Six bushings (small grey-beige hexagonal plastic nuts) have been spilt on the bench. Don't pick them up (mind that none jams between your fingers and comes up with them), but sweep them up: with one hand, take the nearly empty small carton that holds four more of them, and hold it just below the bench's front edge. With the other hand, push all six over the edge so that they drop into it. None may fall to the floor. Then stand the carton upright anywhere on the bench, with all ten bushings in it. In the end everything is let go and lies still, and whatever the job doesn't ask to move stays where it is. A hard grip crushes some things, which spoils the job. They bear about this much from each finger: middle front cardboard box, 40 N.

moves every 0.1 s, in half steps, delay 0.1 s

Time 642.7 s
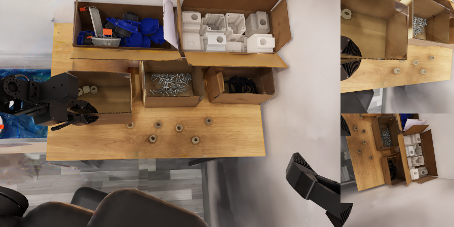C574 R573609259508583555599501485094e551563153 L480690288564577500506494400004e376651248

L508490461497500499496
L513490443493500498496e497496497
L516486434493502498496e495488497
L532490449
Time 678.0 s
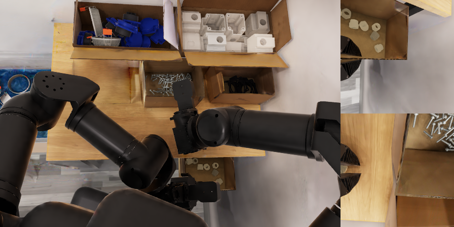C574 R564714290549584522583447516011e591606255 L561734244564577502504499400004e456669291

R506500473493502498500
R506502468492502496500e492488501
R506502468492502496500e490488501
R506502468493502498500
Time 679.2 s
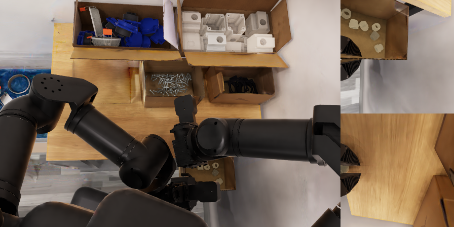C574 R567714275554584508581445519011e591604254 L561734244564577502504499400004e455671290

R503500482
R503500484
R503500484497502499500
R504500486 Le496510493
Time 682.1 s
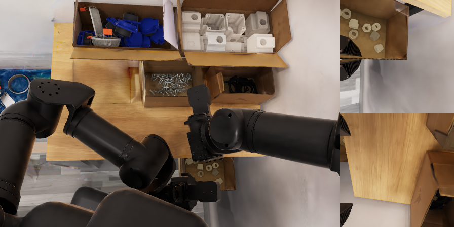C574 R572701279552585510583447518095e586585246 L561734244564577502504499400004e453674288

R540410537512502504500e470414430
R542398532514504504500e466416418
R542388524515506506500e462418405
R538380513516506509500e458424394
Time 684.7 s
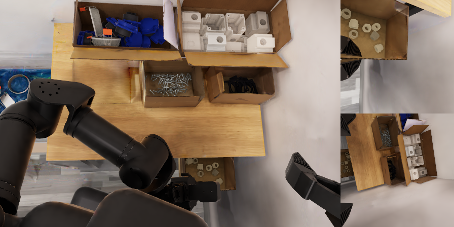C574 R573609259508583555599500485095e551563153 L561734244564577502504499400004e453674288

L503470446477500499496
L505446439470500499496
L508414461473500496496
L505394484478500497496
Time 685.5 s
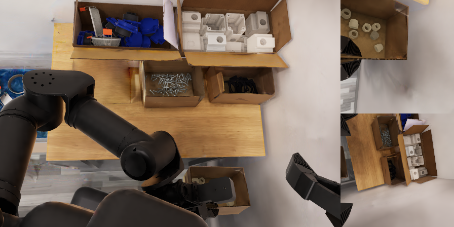C574 R574609259508583555599500485095e551563153 L561704233564575482503473404004e456667293

L504416551506498498496e503418539
L504448562510500499496e488424534
L499472561511498501496
L500490563510498499496
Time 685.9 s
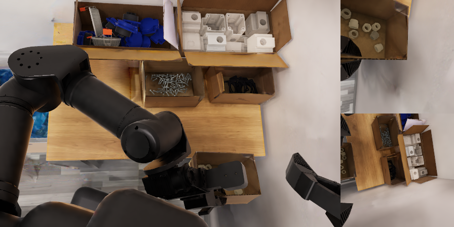C574 R574609259508583555599500485095e551563153 L561689242565575484503477403004e456654299

L500504570513500500496
L499510580513498502496e475464513
L501502552508498499496e484470510
L497514554513498500496
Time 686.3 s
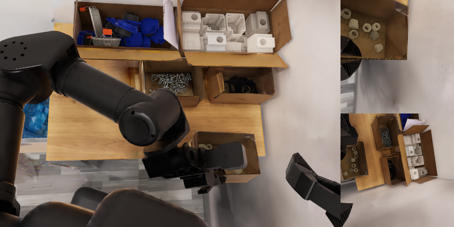C574 R574609259508583555599500485095e551563153 L561689255565575490503484401004e451648301

L497522554515500501496
L496522558516498503496
L498516543511500503496
L499516534507500502496
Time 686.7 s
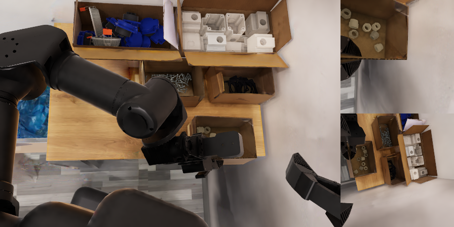C574 R574609259508583555599500485095e551563153 L561692265565576498503494400004e449646302

L499518528504500501496
L497518524504498501496
L497518518504498501496
L498514513
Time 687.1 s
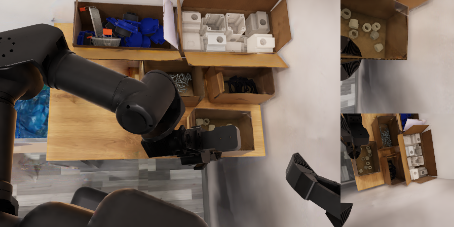C574 R574609259508583555599500485095e551563153 L561695270565576501503498400004e447646302

L497512511503500501496e499492503
L499510511e499490503
L499510509
L500512506
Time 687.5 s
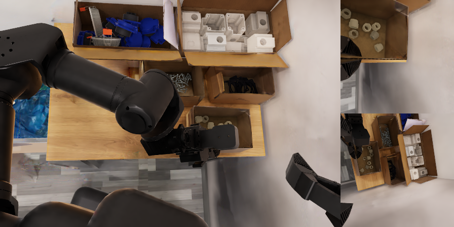C574 R574609259508583555599500485095e551563153 L560697272565576502503500400004e447646302

L499514504
L499510503
L499506503
hold
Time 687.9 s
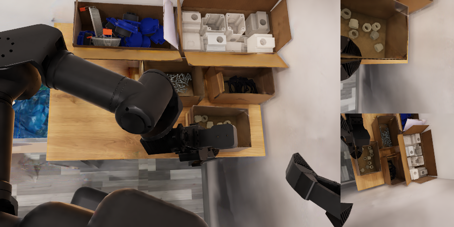C574 R574609259508583555599500485095e551563153 L560698273565576502503500400004e446646302

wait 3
L501502502501500502526
L500502500501500502526
L499502498500500500522
L499500498500500500509
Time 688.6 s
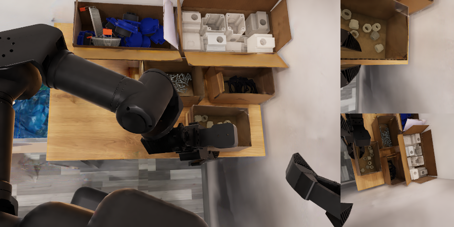C574 R574609259508583555599500485094e551563153 L560699273564576502504500400024e447646302

hold
hold
hold
hold
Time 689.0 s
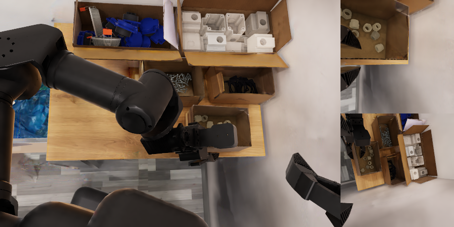C574 R574609259508583555599500485094e551563153 L560699273564576502504500400029e446646302

L494484500
L485470501
L472438505502500499515
L460418505502500499515
L451402512501500497540
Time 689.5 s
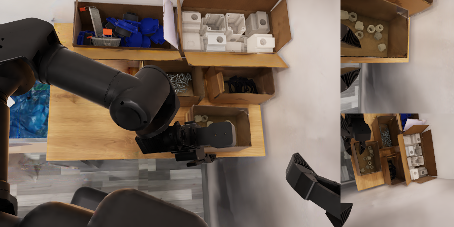C574 R574609259508583555599500485094e551563153 L555691272563577501503499400036e443641303

L444402517501500497538
L458422518503500497540
L470444512503500497528e463450496
L485472505502500499517e480468496
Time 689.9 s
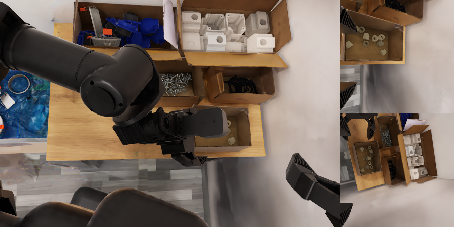C574 R574609259508583555599500485094e551563153 L546675274564577502503499400081e434631303

L496490506502498499507
hold
hold
hold
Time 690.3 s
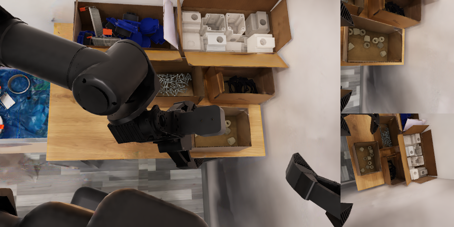C574 R574609259508583555599500485094e551563153 L545672275564576503504500400094e432628303

hold
hold
hold
hold
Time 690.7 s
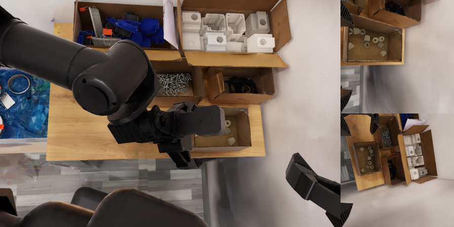C574 R574609259508583555599500485094e551563153 L545672275564576502504500400094e432628303

hold
hold
hold
hold
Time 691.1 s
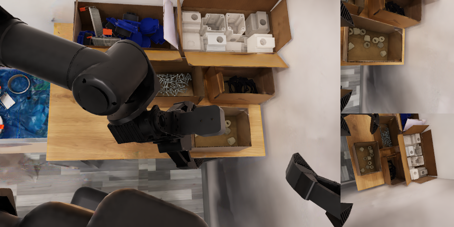C574 R574609259508583555599500485094e551563153 L545672275564576502504500400094e432628303

hold
hold
hold
hold
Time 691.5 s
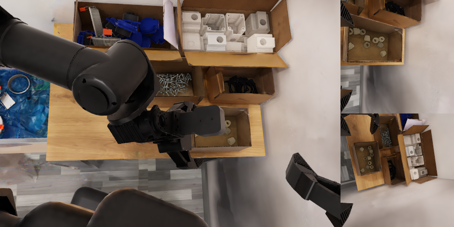C574 R574609259508583555599500485094e551563153 L545672275564576502504500400094e432628303

done
